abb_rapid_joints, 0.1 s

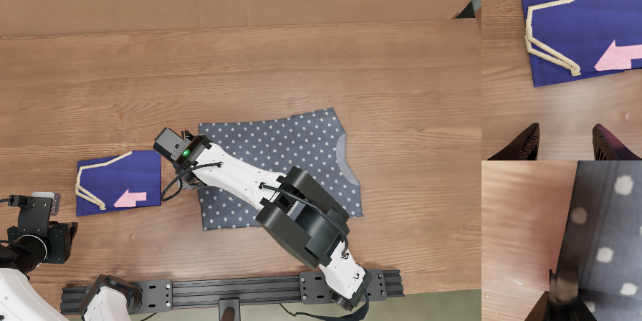R joints 50 124 88 -48 -2 44, 281 86 19, 11 12 -99, 12 -99 -11, 12. L joints 56 54 46 -68 25 59, 154 353 148, 49 -6 -87, -11 -99 1, 39. Camera 68 -11 828, 30 -2 -95, -5 -100 0
T_ROB_R: MoveAbsJ [50.2,123.5,88.3,-48.2,-1.7,44.2], vmax, fine, tool0;
T_ROB_R: g_MoveTo 11.8;
T_ROB_L: MoveAbsJ [56.3,54.1,45.6,-67.9,25.1,59.4], vmax, fine, tool0;
T_ROB_L: g_MoveTo 39.2;

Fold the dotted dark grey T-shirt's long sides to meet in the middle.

T_ROB_R: MoveAbsJ [50.4,123.1,89.1,-47.0,-0.8,45.2], vmax, fine, tool0;
T_ROB_R: g_MoveTo 0.0;
T_ROB_L: g_MoveTo 40.5;
